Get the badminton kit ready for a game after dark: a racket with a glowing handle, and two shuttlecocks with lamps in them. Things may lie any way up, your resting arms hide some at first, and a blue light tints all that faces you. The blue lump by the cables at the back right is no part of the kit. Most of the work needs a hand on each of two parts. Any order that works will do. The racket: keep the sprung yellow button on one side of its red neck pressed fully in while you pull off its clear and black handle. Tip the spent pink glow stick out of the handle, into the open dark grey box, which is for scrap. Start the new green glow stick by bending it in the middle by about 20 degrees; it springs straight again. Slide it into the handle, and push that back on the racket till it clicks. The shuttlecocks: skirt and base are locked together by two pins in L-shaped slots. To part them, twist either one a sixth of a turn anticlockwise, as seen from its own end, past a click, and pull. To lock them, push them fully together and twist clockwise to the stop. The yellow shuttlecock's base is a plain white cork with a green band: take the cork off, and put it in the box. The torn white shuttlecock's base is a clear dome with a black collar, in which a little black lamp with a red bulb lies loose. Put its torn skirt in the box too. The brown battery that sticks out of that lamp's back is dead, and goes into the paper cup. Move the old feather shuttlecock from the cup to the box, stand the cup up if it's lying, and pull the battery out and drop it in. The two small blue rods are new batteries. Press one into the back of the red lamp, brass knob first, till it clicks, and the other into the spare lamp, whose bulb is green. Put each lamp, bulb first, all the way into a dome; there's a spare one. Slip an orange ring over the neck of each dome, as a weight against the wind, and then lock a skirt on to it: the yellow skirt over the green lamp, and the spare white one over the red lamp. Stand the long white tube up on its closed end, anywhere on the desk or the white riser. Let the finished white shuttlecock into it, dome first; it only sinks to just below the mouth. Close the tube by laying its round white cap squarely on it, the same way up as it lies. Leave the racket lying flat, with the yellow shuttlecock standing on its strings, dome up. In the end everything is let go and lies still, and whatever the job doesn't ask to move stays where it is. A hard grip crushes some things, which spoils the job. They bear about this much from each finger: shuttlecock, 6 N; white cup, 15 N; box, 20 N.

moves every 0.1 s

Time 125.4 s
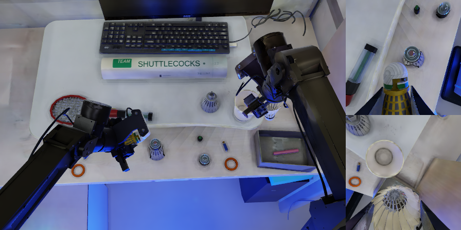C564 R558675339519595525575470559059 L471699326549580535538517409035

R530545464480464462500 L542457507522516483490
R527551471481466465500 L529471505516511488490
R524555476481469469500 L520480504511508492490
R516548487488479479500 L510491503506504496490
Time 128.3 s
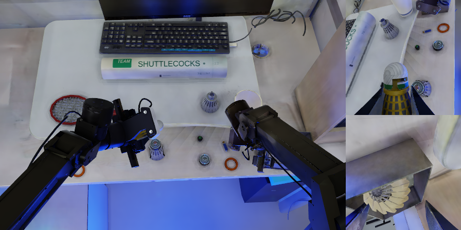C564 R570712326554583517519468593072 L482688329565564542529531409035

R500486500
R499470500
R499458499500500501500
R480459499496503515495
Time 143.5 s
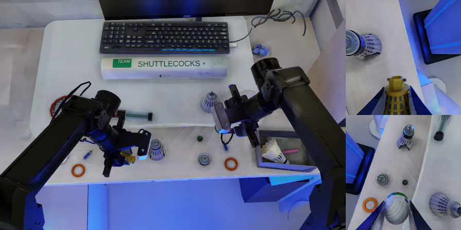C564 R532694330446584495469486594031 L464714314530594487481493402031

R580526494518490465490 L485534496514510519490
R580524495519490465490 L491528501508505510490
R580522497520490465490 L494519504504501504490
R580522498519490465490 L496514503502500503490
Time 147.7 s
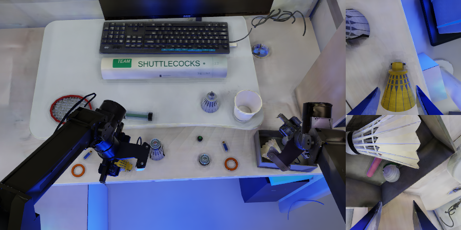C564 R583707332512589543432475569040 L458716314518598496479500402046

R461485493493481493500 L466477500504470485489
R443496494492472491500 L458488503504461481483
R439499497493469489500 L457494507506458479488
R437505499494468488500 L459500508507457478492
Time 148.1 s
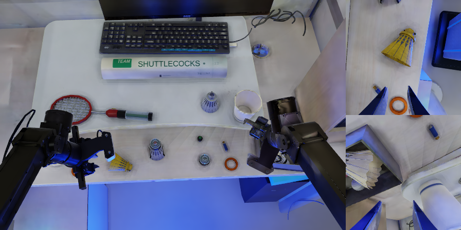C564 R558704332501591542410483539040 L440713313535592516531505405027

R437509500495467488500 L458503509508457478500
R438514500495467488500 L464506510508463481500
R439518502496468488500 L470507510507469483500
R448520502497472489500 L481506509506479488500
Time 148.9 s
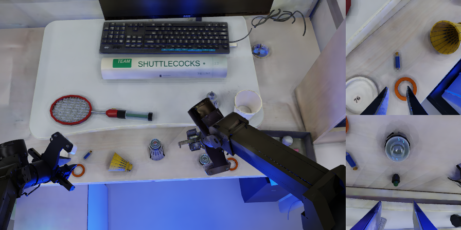C564 R518712332488594532403497475040 L424719314539580546577499436025

R505505500500498495500 L502496503
R507504500500500495500 L502497503
R507504500500501496500 L501497503
R508504500500501496500 L501497503
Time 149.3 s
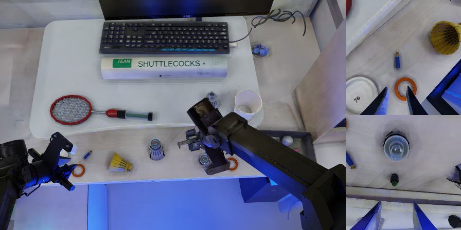C564 R517712332488594533404497474040 L424719314539580546577499437025

R508504500500501495500 L502497503
R508504499499501495500 L502497503
R508504499499501495500 L502497503
R508504499499501495500 L502497503
R508505499499501495500 L501497503
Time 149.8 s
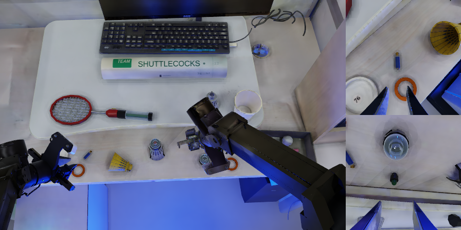C564 R517712333488594533404497474040 L424719314539580546577499437025

R508505499499501495500 L501497503
R507503499500501496500 L502497503
R507503500500501496500 L502497503
R506503500500501497500 L501497503
R506503500500500497500 L501497503
R506503500500500497500 L502497503
R506503500500501497500 L502497503
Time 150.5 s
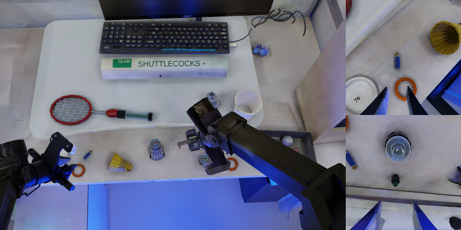C564 R517713332489594532404498474040 L424719314539580546577499437025

R506503500500501497500 L502497503
R506503500500501497500 L502497503
R506503500500501497500 L501497503
R506503500500501497500 L502497503
R506503500500501497500 L502497503
R506502500 L502497503
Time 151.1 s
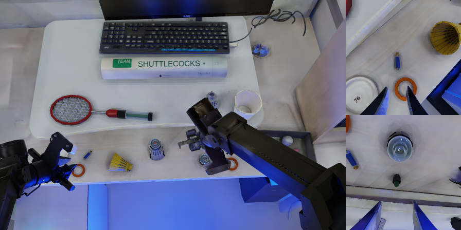C564 R518713333490594533403499474040 L424719314539580546577499437025

R504502499 L501497503
R502502499 L501497503
R502501499 L501497502
R502501499 L501497502
R502501499 L501497502
R502501499 L501498502
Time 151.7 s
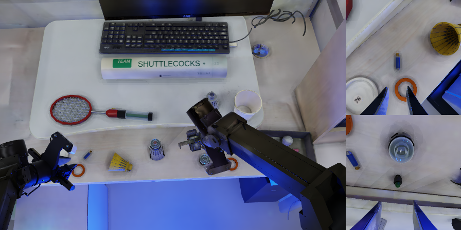C564 R518713333491594533403500474040 L424718315539580546577499437025

R502501500 L501498502
L501498502
L501498502
L501498502
L501498502
L501499501
L500499501
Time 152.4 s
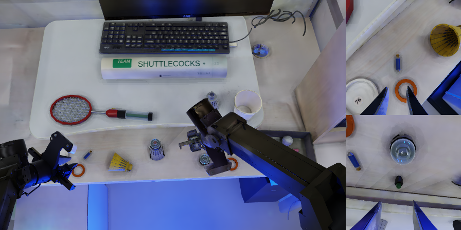C564 R519713332492594532403501474040 L425718315539579547577499436025

hold
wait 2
R500505501 L502504503
R499510503 L504508506
R497520506 L508518511499499500500
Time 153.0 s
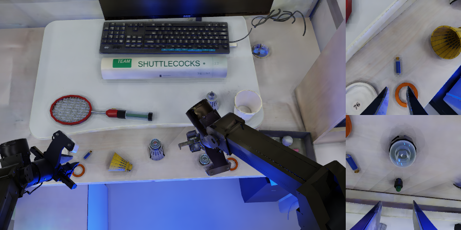C564 R518716333492594532403501474040 L426720317540578547577499436025

R495527509 L511524514
R496525509 L508522514
R497519509 L505517512501497501500
R497512507 L503512509
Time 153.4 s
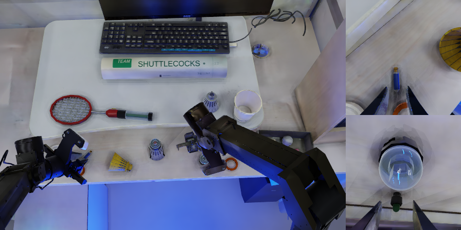C564 R518725335493594532403501474040 L430727321540579547577498437025

R497509505 L502509507
R498505502 L500505504
R499502501 L499503502
L498502500
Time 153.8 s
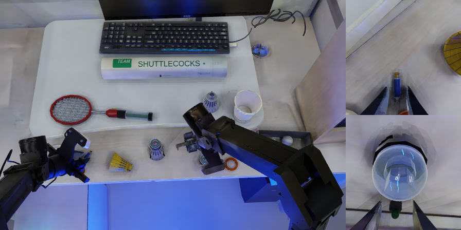C564 R517727336492594532403501474040 L430729322540578548578499437025

L498502500
L498502500
L498502500
L498502500
L498502500
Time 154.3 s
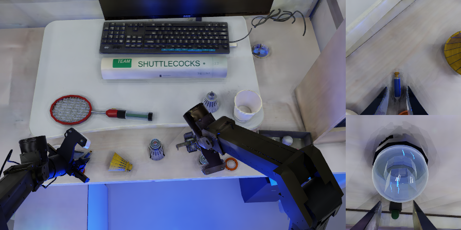C564 R517727336492594532403501474040 L430729322539579548578499437025

L499502500
hold
R499500500500500500461 L499501499500500500475
R500500500500500500461 L500501499500500500475
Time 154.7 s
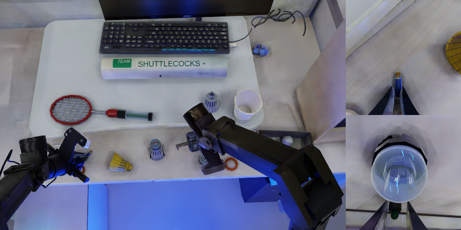C564 R517727336492594532403501474020 L430729323539578548578499438009

R500500500500500500476 L500501499499500500489
R500500500500500500486 L500501499499500500495
R500500500500500500486 L500501498499500500495
R500500500500500500486 L500501498499500500495
L500501498
L500501498
L500501498
hold
L500501499
hold
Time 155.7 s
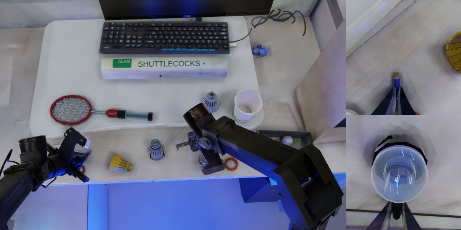C564 R517727336492594532403501474016 L430729323539579548578499438007

hold
hold
R500493500 L500496499
R500486500 L500490499
R491474498497501509490 L507479500501504498495
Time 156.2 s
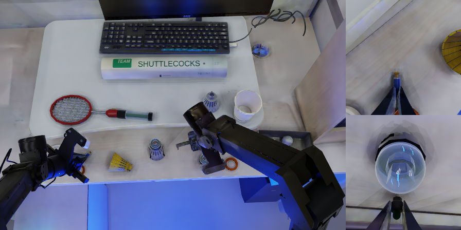C564 R517724336491594532404499474016 L430727322539579546578497438007

R482465496495503518490 L513469503502507497495
R467464493490506534490 L537467504502519490494
R456467490486509546490 L556470503502528485494
R449466489484510553490 L566471501502533481494
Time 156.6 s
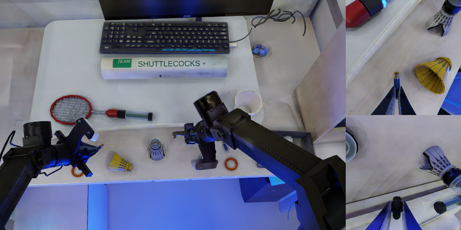C564 R505713333453586521412455485016 L444716324559572535560490421007

R447464490484510554490 L566471501502534481494
R452464493486509549490 L561471501502532481494
R457464495488508545490 L557472499502530482494
R469471497492506533490 L545478498502522487494
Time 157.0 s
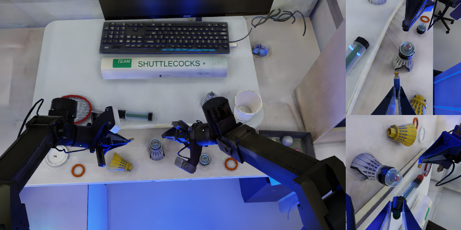C564 R491704330418555517445417506016 L464708326580558512527482405007

R477476498495503523490 L535482499502515491494
R488487500497501512490 L523487500501508494494
R494493500498500505490 L518489501501504496494
R497497499 L510492500501501497494
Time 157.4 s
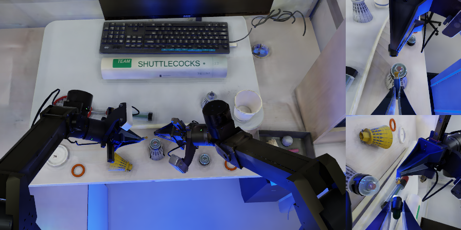C564 R486699330410540518462408511016 L474704327585553501512482402007

R498498499 L506494501
R498497499 L503495501
R498497499 L502495501
R498498499 L502495500
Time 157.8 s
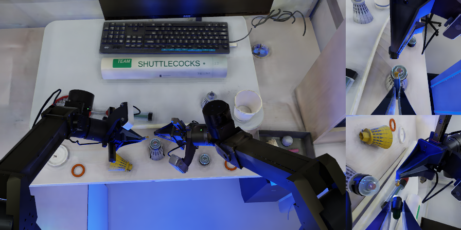C564 R486699330410540518462408511016 L474704327585553501513482402007

R498498499 L502495500
R498497499 L502495500
R498497499 L502495500
R498498499 L502495500
R498498499 L502495500
R498498499 L502496500
R498497499 L501498500
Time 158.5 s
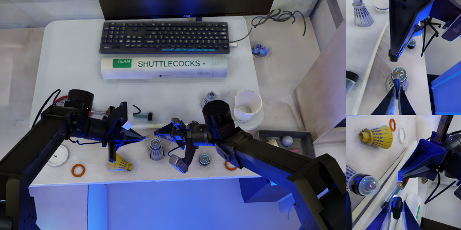C564 R486699330410540518462408511016 L475703327586551502512483402007

R498497499
R498498499
R498498499
R498498499
R498498499
R498498499
R498498499
R498498499
R499498500
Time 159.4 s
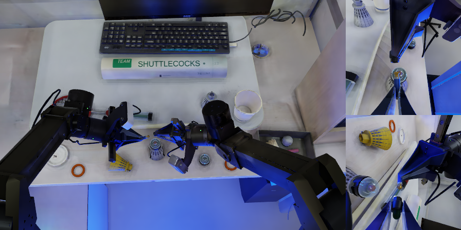C564 R485699330410539517462408512016 L475703327586551502512483402007

R499498500
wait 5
L502500501500501501494
L505499502
L505501503500501501494
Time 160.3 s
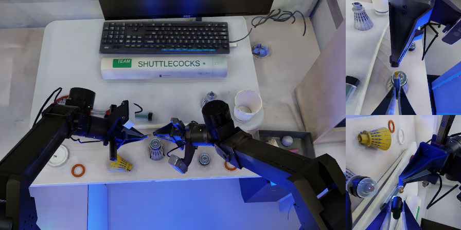C564 R485699330410539517463408512016 L476701327586551501511484402007

L505504503499501502494
L502504502
L500504501
L498505501
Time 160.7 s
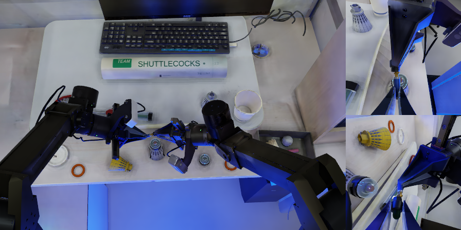C564 R485699330410539517463408512016 L477701328586551500509484402007

L498505501
L498505501
L498505501
L498505501
L498505501
L498505501
L498504500
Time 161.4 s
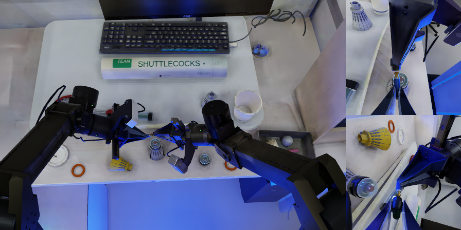C564 R485699330410539517463408512016 L477702328586552500510483402007

L499502500
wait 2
L500501501
L501501501500501500494
L502500501
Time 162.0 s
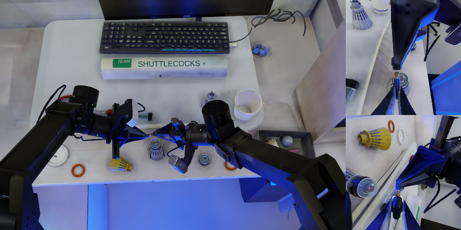C564 R485699330410539517463408512016 L477702328585552500510483402007

L504499500501502500494
L505498500
L506498500
L504499500
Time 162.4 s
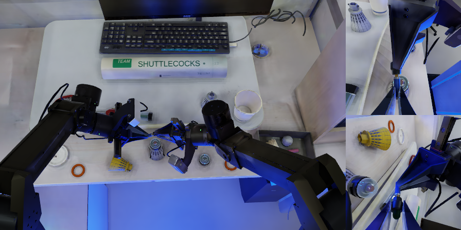C564 R485699330410539517463408512016 L479702328585552499508484402007

hold
hold
hold
hold
hold
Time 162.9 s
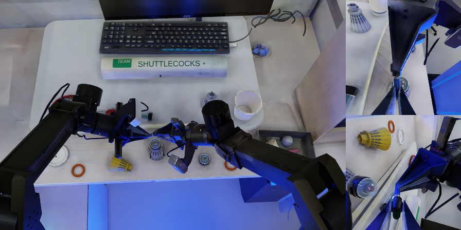C564 R485699330409539517463408512016 L479701328585552499508484402007

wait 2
R499500500 L501500501
R498501500 L502499501
R497501500 L502499500
R496501500 L503499500
R496501499 L503498500
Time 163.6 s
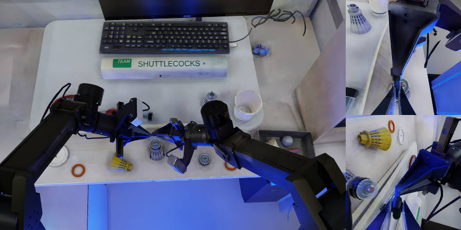C564 R485699330410539517462408512016 L480701329585552499508484402007

R496501500 L503498500
R495501499 L504498500
R495501498 L505497500
R494500498 L506495499
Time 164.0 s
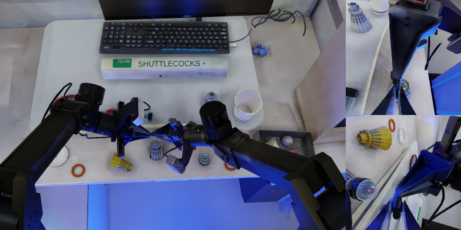C564 R484700330410540518462408512016 L480702329584554499509484402007

R494500498 L506496499
R495499498 L506496499
R495499497 L506495498500502497494
R495499496 L506495498500502497494
